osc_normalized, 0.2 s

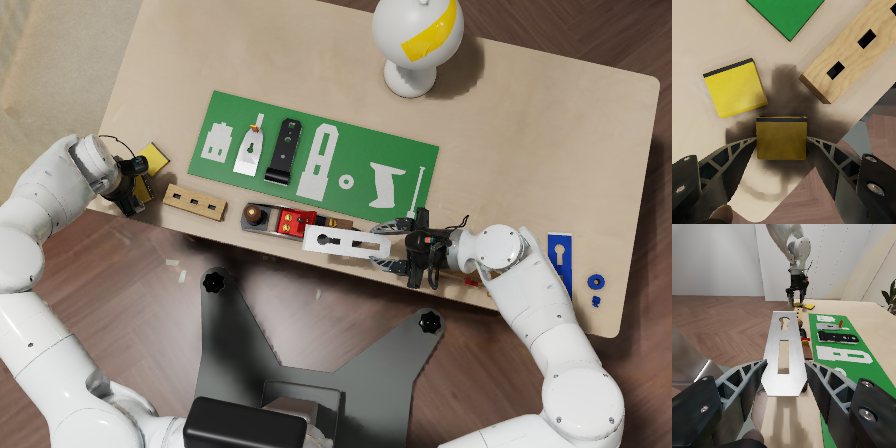R 390 -113 166, -5 86 -51, 100 6 1, 50. L 432 418 13, 6 -7 -100, -79 -61 0, 58. Camera 163 -93 1413, 20 5 -98, 20 -98 -1

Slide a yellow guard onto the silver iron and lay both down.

[0.000, 0.000, 0.000, 0.000, 0.000, 0.000, 0.10, -0.001, -0.001, 0.124, 0.000, 0.001, -0.001, -0.09]
